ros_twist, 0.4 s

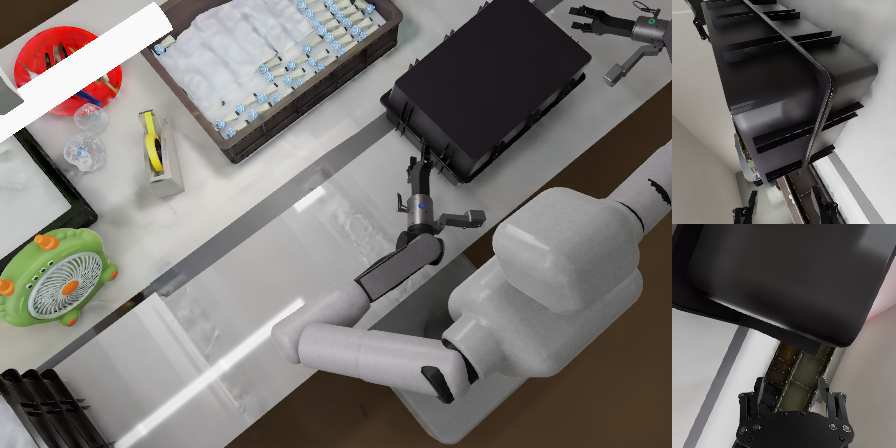R 407 -648 169, 88 33 -36, 21 41 89, 70. L 381 -103 166, 71 -65 -28, -1 39 -92, 69. Camera 105 368 1387, 21 -16 -96, -62 -78 0

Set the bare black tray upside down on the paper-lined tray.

finished: true
